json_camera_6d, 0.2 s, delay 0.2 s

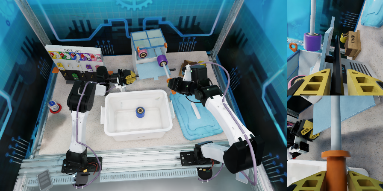R 140 -54 870, -58 -16 80, 76 24 60, 21. L -57 -111 1013, 100 -8 1, 4 69 72, 18. Camera 945, 0 -53 -85
{"right": {"position": [0.140, -0.054, 0.870], "rotation": [0.289, -0.957, 0.021, 0.761, 0.243, 0.602], "gripper": 0.021}, "left": {"position": [-0.057, -0.111, 1.013], "rotation": [0.064, 0.722, -0.689, 0.044, 0.687, 0.725], "gripper": 0.018}}

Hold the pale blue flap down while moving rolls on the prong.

{"right": {"position": [0.131, -0.076, 0.872], "rotation": [0.280, -0.960, -0.021, 0.751, 0.205, 0.628], "gripper": 0.000}, "left": {"position": [-0.057, -0.111, 1.013], "rotation": [0.064, 0.722, -0.689, 0.044, 0.688, 0.724], "gripper": 0.017}}
